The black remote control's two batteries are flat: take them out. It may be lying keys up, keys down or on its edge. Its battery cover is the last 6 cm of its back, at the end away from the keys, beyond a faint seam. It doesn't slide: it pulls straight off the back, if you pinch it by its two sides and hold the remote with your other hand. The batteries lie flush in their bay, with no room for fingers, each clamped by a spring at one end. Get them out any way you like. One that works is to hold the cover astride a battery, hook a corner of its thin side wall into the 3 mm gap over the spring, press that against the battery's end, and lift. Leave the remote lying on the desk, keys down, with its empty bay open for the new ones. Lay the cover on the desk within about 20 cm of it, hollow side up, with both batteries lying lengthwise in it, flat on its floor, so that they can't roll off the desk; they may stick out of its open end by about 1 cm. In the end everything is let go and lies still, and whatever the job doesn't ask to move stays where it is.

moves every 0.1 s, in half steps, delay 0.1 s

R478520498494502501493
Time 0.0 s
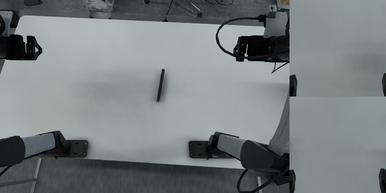C571 R580628335501586551600500499098 L402631337500588548600501498098

R455540494490502501493
R441558491486506501500
R443556489486510501492
R445554487488514499492
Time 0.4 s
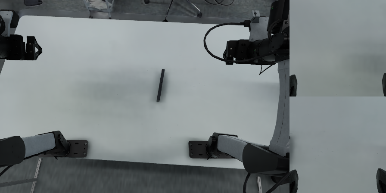C571 R572636334498590544600501501090 L402631337500588548600501498098

R447554489488514499500
R447554489488516499493
R447554489488516499493
R445558491488516499500
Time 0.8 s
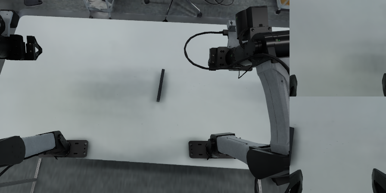C571 R561645332499593536600502499080 L402631337500588548600501498098

R445562493486514499492
R445566495484514499492
R445566495484514499500
R443566493486514499492
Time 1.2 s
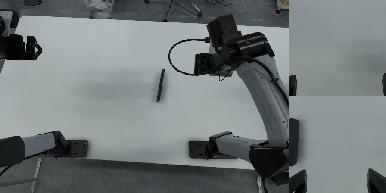C571 R551654331499596528600502496071 L402631337500588548600501498098

R441566491486514499492
R441566491484512499500
R441566491484512497493
R439568492484512497493
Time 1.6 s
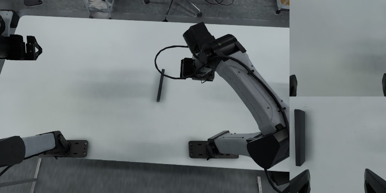C571 R540664330500598520600502492062 L402631337500588548600501498098

R439566490484512499500
R439568488484512499492
R436568484482510502492
R438564484482508502500
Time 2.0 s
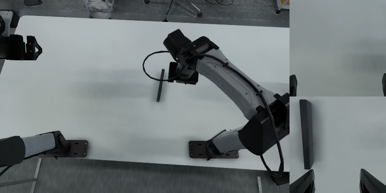C571 R530674330501599513599500488052 L402631337500588548600501498098

R456548484484508503500
R463540487488506503492
R463534489490506503493
R463534489490504503500
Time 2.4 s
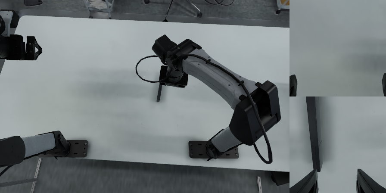C571 R523681328501600506599500485045 L402631337500588548600501498098

R465530491490504503500
R469522495494502503500
R472518497494502503500
R472514499
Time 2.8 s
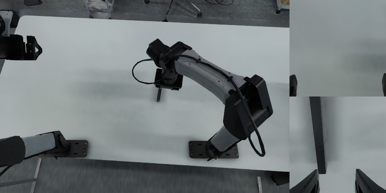C571 R520686327502600502599498484043 L402631337500588548600501498098

R472512501
R470510501498500504500
R472510501
R476506504
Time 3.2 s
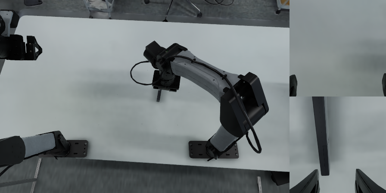C571 R518688326502600500599498483043 L402631337500588548600501498098

R478500506
R480496506
R480496506
R482498506
R482498506
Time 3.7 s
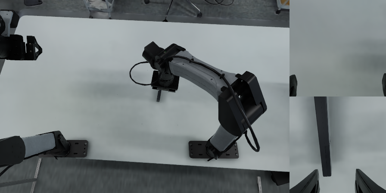C571 R517689326502600499598498483043 L402631337500588548600501498098

R486498503
R492498501
R496500500
hold
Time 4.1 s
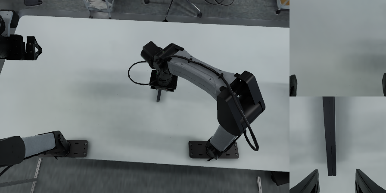C571 R515688326501600500599499483043 L402631337500588548600501498098

hold
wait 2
R495500486
R490500477498502500500
R489500469
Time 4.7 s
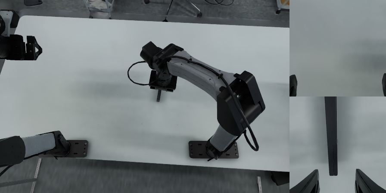C571 R514689326501600500599499484043 L402631337500588548600501498098

R495500468
R499500472
R505500471
R507500471
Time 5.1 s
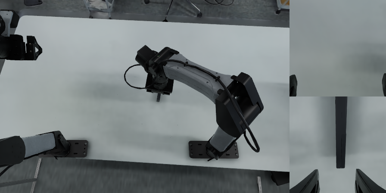C571 R511689323500600499599500483043 L402631337500588548600501498098

R507500471
R505496471
R508494477
R512494483
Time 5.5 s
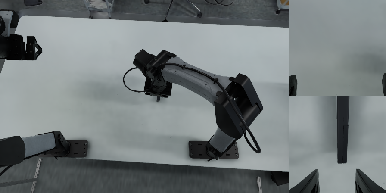C571 R510689320501600498599499483043 L402631337500588548600501498098

R515494489
R515494489
R513494489
R513494489
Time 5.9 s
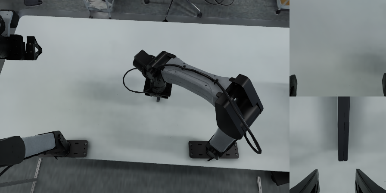C571 R510689319501600498598499483043 L402631337500588548600501498098

R511494491
R508498495
R506502497
R504502498
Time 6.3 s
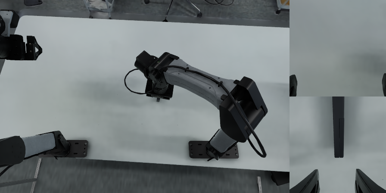C571 R511688318500600499598500482043 L402631337500588548600501498098

hold
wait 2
R503500516
R507500528
R505500534
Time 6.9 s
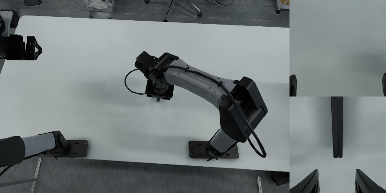C571 R512689318500600499598500482043 L402631337500588548600501498098

R504500540
R498500538
R495502537
R497504534
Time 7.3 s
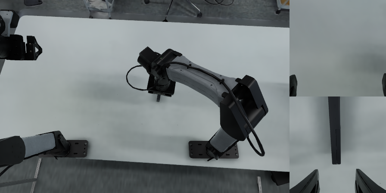C571 R513688322499600499598501482043 L402631337500588548600501498098

R497504534
R499504532
R498506526
R498506520
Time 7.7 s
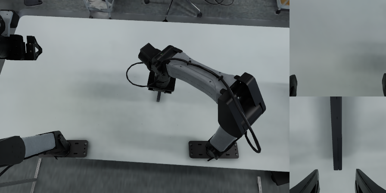C571 R513688325499600500598501482043 L402631337500588548600501498098

R497506516
R495506516
R495506516
R497504512
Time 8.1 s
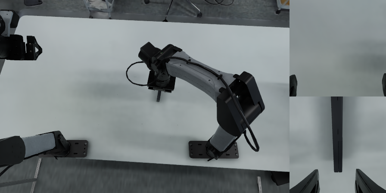C571 R513688326499600499598501483043 L402631337500588548600501498098

R499502508
R500500504
hold
hold
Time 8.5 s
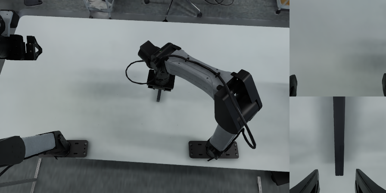C571 R513689327499600499599500483043 L402631337500588548600501498098

hold
R502520500500500500489
R504536500502500500489
R510542495500500498495
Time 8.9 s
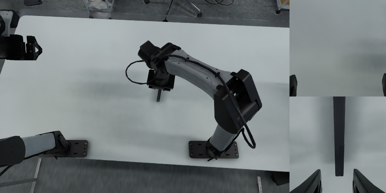C571 R512689328499600500599501483036 L402631337500588548600501498098

R517550486495500494500
R517546488495500494500
R515542489496500496500
R515534487496500496500
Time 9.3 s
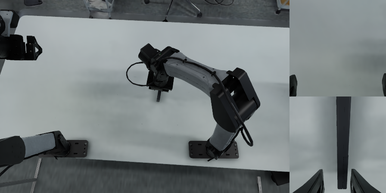C571 R512694328498600501599502483033 L402631337500588548600501498098

R513530487
R511530485
R511534485496500496500
R513534485495500494500
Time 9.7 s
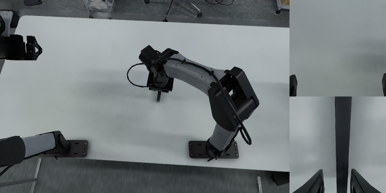C571 R512697328498600501599502483033 L402631337500588548600501498098

R513532485495500494500
R513524485
R511518485
R511516487
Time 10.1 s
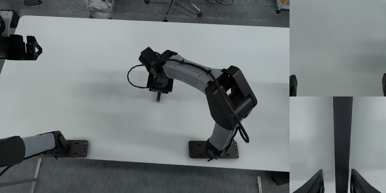C571 R512699328499600500599501483033 L402631337500588548600501498098

R511516487
R511516487
R509512489
R505506493
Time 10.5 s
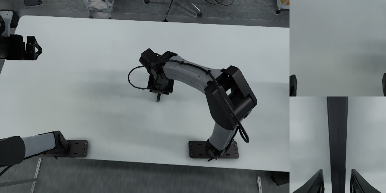C571 R513700327500600499599500483033 L402631337500588548600501498098

R502504498
hold
hold
hold
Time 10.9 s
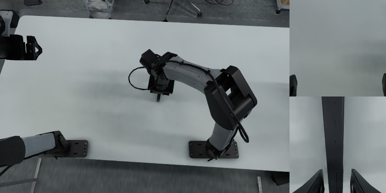C571 R514701327500600499599500483033 L402631337500588548600501498098

R502500500500502500468 L518508502497508494500
R502500500500502500468 L535516505495514486500
R502494500500500500489 L551524505492522481495
R502490500500500500489 L565530506490528477495
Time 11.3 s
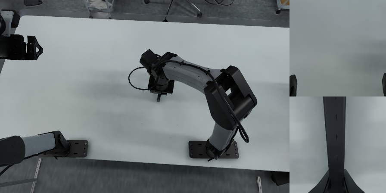C571 R514701327500600499599500483013 L404632337502588547600500496097

R500480500500500500489 L571532504490530475495
R498472502 L571530504491530473500
R495462507508488499490 L571528504491530473500
R487452515516474499490 L573528503491530473500
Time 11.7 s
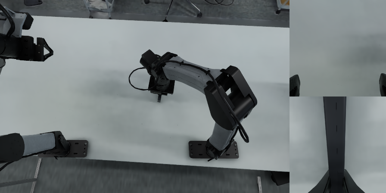C571 R515701326502600497599498483013 L412636338516589542598489485092

R482450526522462498490 L573526503491532473494
R475448530528452499490 L573526503491532471494
R471446535532448499490 L571524506493532470494
R471446535532446499490 L573524505493532470500
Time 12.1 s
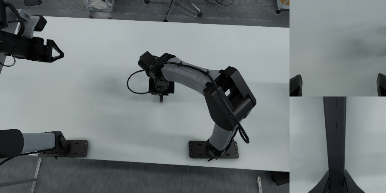C571 R515701326507600501600493499013 L420640339532589534594477474086

R473446537534446499490 L573522505493530472500
R477448534532446499490 L573522505493530470500
R481450530532446497490 L571522504493530470495
R486454523530446495490 L571520504495530470495
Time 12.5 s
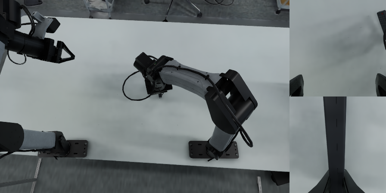C571 R512698330507599515597490522013 L429645340545586524586464464082

R486456519528446493490 L571520504495530470495
R486456519527446491490 L573518503495530470500
R484456520530444493490 L571518504493530470495
R484454520530444493490 L570518502493530469500
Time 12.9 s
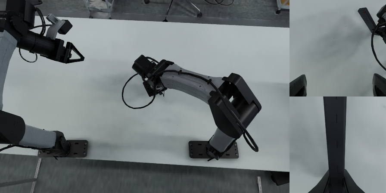C571 R511697332505596527588483544013 L438649341557581514577454456076

R486454519529444491490 L570518502495530468500
R484452520529446491490 L570516502495530468500
R484454520529446491490 L570516502495530468495
R484454518527446491490 L568516502495528468495
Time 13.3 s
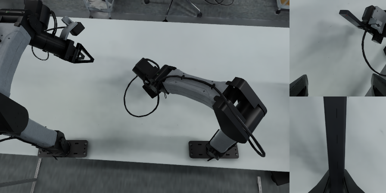C571 R510696334501593538573473563013 L447653342567574502565443450072

R484454518527446491490 L568512502497528466500
R481452516527446491490 L569510504497528466500
R481452516527444491490 L571514504497528466500
R481452516529444491490 L571516506497526466500
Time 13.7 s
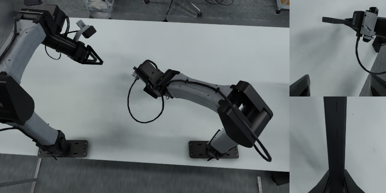C571 R508694336495588547554463576013 L456659342574566488551433446069

R481454516527444491490 L567516506501522470500
R483454514527448491490 L561518506503518472500
R485458511520460496490 L545506504504512478500
R483458510518462496490 L534512499500508482500
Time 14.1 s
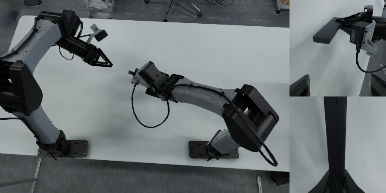C571 R507693338487583554531452582013 L464664342579558479539427443069

R481458510518464500490 L528518495501506486500
R481456512518466502490 L525526492499504488500
R485458509514474505490 L521520490495504490500
R485460509512476505490 L519516490493502491500
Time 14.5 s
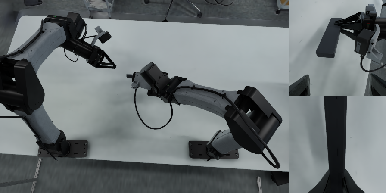C571 R506692339482581556516446583013 L467668343580556479535428440069

R485460507511478505490 L519512492495502490500
R483458510511478507490 L519516492493500491500
R483456510513480509490 L519514492493500491500
R483456510513480509490 L517516490493500493500
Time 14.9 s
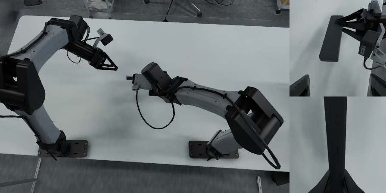C571 R505692339479580557507443582013 L468670343580556479534428439069

R483458508511480507490 L517514490493500493500
R484460505509484509490 L515510491491502493500
R484460505509488511490 L513504493491502493500
R484460505507492511490 L513500493493500493500
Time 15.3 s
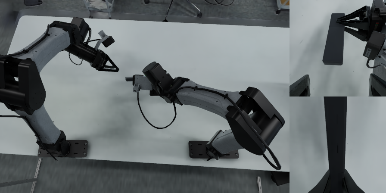C571 R505692340476579557500441581013 L469673342580556479534428440069

R484458505507494511490 L514496495495500490500
R485458507505496512490 L511494493495502492500
R487464507505496512490 L511494493495502490500
R489474507503498508490 L510496495497502492500
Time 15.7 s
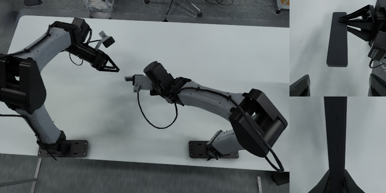C571 R504689340473577558500440580013 L469673342581555478534427441069

R490484505 L508498497
R492486505 L504500496
R493488507
R495488507
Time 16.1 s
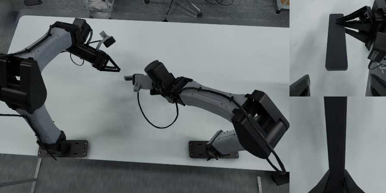C571 R504688340471576558500440580013 L470672342582552477531425442069

R496492504
hold
hold
hold
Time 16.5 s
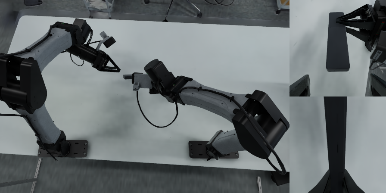C571 R503687341471576558501439579013 L470672341582552477531425441069

L518512498500498500500
L536524495502494500500
L547526488498494500500
L543514484492492501500
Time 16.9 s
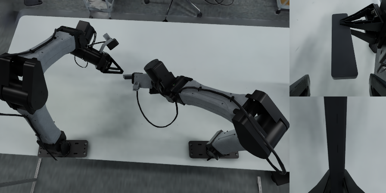C571 R503687341471576558501439579013 L474677341582552478530427438069

L527496491492492501500
L522490494494492501500
L520488498498492500500
L522488496
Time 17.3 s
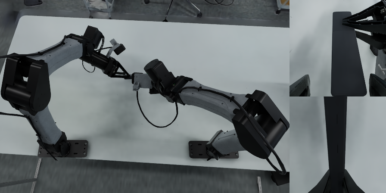C571 R503687341471576558501439579013 L479681339582552478531425441069

L518486496
L512482501
L510482501502496500490
L512484503504496500490
